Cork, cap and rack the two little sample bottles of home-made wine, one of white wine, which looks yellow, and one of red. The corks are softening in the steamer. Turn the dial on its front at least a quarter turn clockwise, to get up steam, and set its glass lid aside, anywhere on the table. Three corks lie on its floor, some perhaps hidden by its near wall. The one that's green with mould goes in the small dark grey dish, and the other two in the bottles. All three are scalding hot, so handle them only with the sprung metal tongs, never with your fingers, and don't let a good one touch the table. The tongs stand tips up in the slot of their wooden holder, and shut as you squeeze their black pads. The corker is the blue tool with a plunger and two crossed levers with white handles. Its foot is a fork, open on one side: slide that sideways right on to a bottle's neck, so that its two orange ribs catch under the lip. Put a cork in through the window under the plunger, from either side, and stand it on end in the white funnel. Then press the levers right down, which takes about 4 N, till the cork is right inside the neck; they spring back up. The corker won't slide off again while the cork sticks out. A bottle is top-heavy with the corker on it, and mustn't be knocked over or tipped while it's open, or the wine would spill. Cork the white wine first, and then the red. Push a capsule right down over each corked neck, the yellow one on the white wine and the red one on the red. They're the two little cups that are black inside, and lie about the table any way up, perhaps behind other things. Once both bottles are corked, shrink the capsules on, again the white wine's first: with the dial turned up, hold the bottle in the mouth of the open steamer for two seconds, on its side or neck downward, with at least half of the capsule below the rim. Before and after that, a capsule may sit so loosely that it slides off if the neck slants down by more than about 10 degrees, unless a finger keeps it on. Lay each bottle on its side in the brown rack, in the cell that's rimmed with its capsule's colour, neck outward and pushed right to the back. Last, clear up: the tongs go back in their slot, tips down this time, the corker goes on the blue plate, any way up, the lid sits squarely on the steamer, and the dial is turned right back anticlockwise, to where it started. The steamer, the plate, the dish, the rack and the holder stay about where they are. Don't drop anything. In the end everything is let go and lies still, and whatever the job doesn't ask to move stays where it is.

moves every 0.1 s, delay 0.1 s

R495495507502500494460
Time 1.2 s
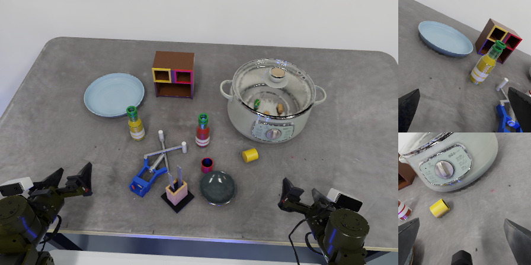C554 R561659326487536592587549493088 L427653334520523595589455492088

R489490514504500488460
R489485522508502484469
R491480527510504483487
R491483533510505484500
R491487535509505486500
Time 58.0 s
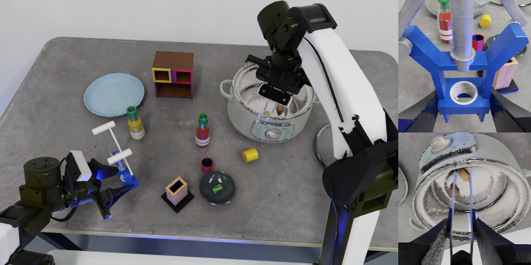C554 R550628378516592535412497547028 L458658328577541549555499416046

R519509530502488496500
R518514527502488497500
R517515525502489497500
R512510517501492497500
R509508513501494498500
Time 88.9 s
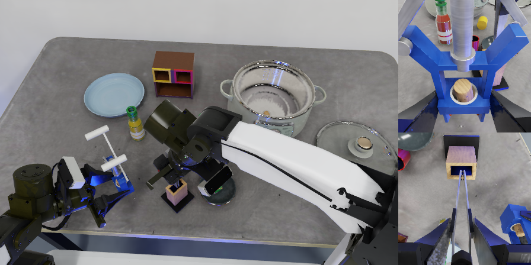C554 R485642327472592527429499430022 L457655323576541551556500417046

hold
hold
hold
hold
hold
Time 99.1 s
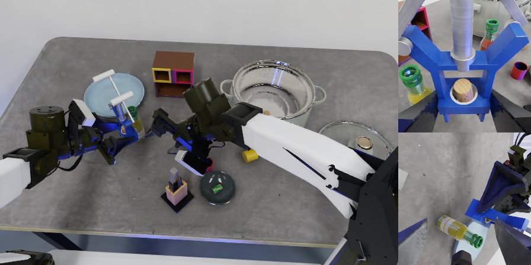C554 R474641343424564515439423518068 L457647355572542555561499421046

R488506514485512513500
R488507514485513512500
R489508514484513512500
R490508514484513512500
R490508514484513512500
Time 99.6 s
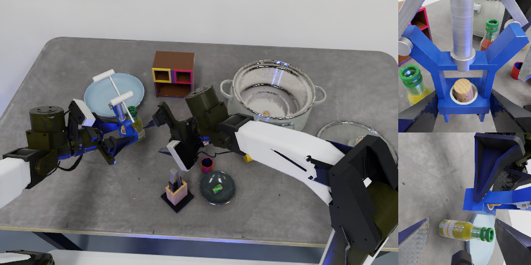C554 R470646349418554518457421543068 L457647355572542555561499421046

R490508514484513512500
R491508514484513512500
R492509514484513511500
R492508514484513511500
R493509514484514511500
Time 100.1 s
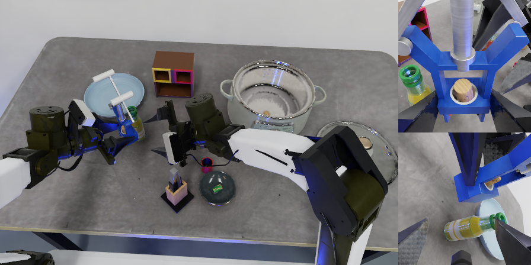C554 R467651356414545524482429568068 L457647355572542555561499421046

R494509514485514511500
R495508514485514511500
R495508513485513512500
R494508512484513512500
R495508512484513512500
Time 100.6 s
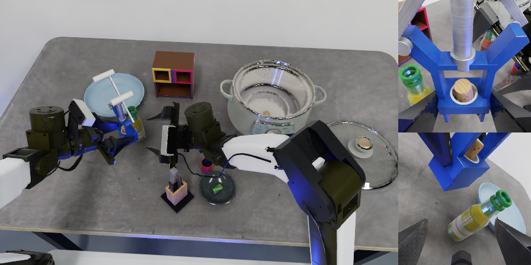C554 R465658362413536534511448585068 L457647355572542555561499421046

R495508512485513512500
R495508511485512513500
R495508511485512513500
R496507511485512513500
R497503507491508509500
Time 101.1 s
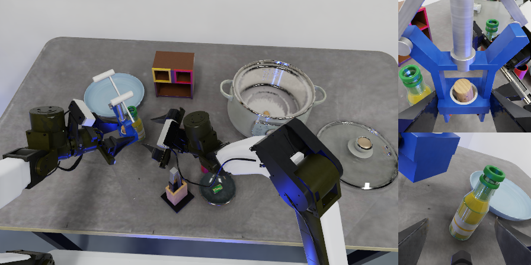C554 R464662367415530543534470589068 L457647355572542555561499421046

R497502507492507509500
R497502507492507509500
R497504507491507509500
R497500505495505506500
R497499505495505506500
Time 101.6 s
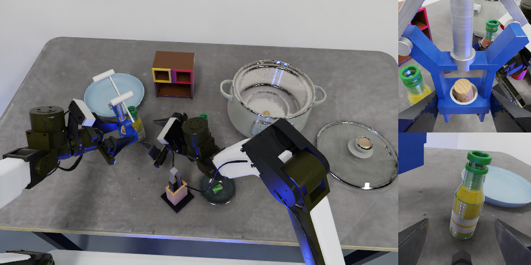C554 R464666370417526549547488587068 L457647355572542555561499421046

R497500506494505508500
R497503507493506509500
R498502506494506508500
R498498504497503505500
R498496503499501503500
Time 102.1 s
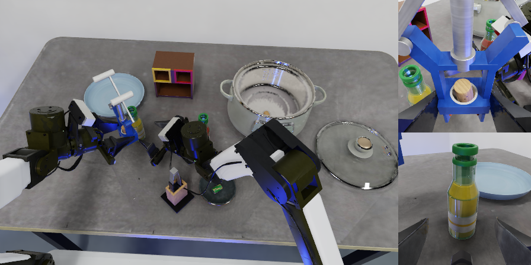C554 R463667371418523552553500585068 L457647355572542555561499421046

R498497502
R499498502
R499498502
R499498501
hold
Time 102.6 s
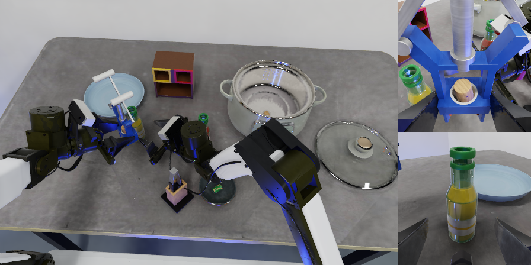C554 R463667372418522552554501584068 L457647355572542555561499421046

hold
hold
R491502505
R484503509
R485505508
R488506506
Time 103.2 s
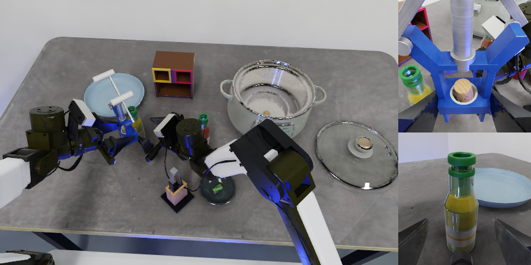C554 R458667374417521552553501585068 L457647355572542555561499421046

R490505506
R492505505
R493504504
R494504504
R494504503
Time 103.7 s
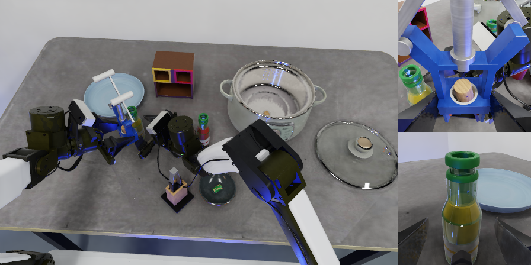C554 R454668377417521552554501584068 L457647355572542555561499421046

R494504503
R495504503
R497503502
R499503500
R500503499500501499492
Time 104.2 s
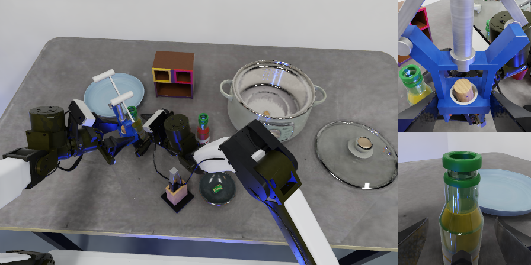C554 R452668379417521552554501584068 L457647355572542555561499421046

R500503500500501499492
R501502500500500499484
R501502500500500500484
R501502500500500500484
R501502500500500500484
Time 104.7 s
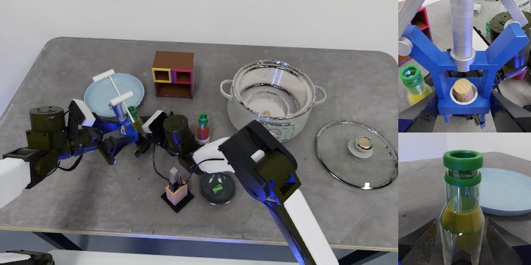C554 R452669379418521553554501584044 L457647355572542555561499421046

R501501500500500500484
R501501500500500500484
R501501500500500499492
R500500500500500499492
R501501500500500499492
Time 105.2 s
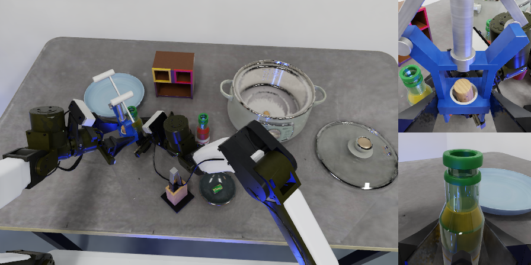C554 R452669379418521553554501584042 L457647355572542555561499421046

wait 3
L500491503
L501483506
L503485515
L504494522
L505501527
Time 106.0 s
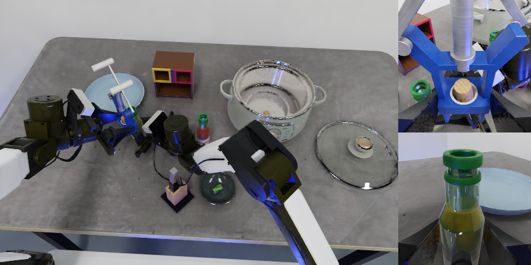C554 R452669378418521553554501584042 L457642359572541556561500421046

L505501529
L505500529
L505499529
L506499529
L506500529
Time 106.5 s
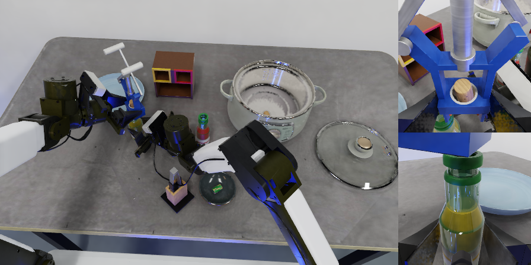C554 R452669378418521553554501584042 L460643373572542555561500421046

L504500518
L503504514
L503507514
L503509513
L500509506
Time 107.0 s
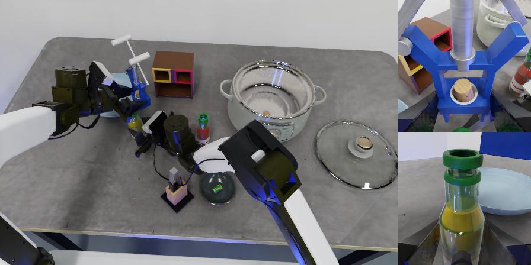C554 R452669378418521553554501584042 L462644382572542555561500421046

L498508501
L497509498
L498510497
L497507496
L496505495
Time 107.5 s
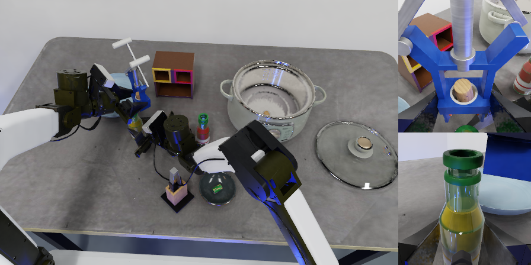C554 R452669378418521553554501584042 L461647382572542556561500421046

L495504493
L497502494
L499501496
L501502497
L501502497
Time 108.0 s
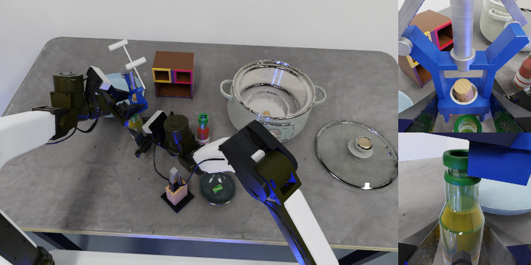C554 R452669378418521553554501584042 L460648381571542556562499421046

L501503497
L501502498
hold
hold
hold
L500502500
